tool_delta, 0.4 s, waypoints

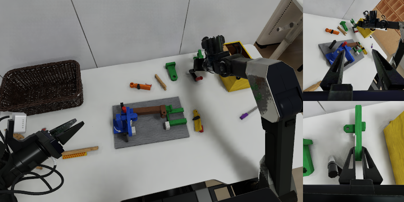R 226 620 557, -4 72 69, 100 2 3, 12. L -197 446 194, 65 18 74, 66 -62 -43, 50. Camera 671, 0 86 51, 100 0 0

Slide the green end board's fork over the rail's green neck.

R501493423500499500488 L500500500500500500501
